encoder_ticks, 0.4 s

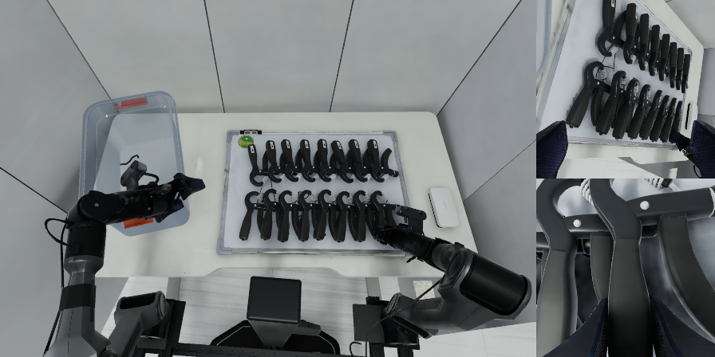R joints -27 86 -14 90 33 -105, 240 -302 47, 54 33 -78, -1 -92 -40, 27. L joints 12 55 -49 -45 66 -4, 232 206 285, 50 -56 -66, 22 -66 72, 85. Camera -89 6 961, 47 2 -88, 3 -100 -1
1743,3028,1889,3072,2424,858,27,2187,2671,1492,1538,2799,1997,85

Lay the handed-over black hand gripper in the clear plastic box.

1735,2915,1846,2847,2465,1116,0,2176,2903,1395,1265,2782,1933,84
